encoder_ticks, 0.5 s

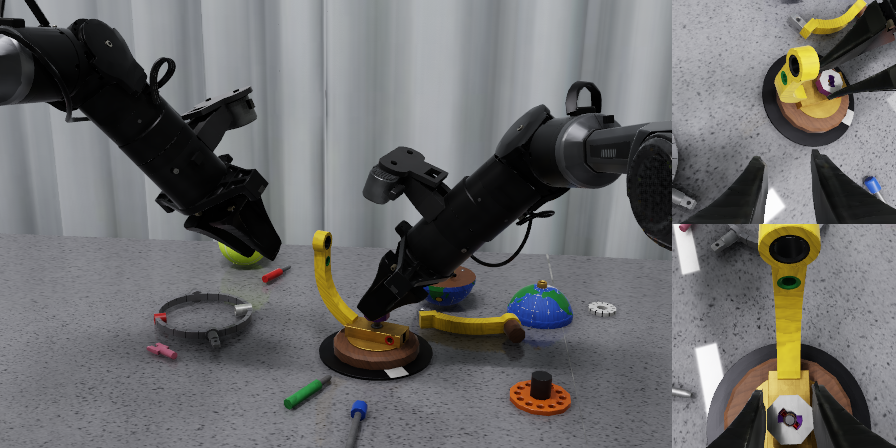R joints 20 116 -98 43 56 -71, 433 -28 59, 18 63 -76, 96 -28 0, 23. L joints -16 102 -90 -33 57 27, 404 86 127, 32 -54 -78, -57 -76 30, 23. Camera -311 -83 391, 94 12 -32, 13 -99 0
2276,3370,934,2542,2690,1237,23,1871,3203,1021,1676,2694,2358,23

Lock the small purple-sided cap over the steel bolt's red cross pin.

2277,3372,954,2553,2672,1216,0,1871,3203,1021,1676,2694,2358,24
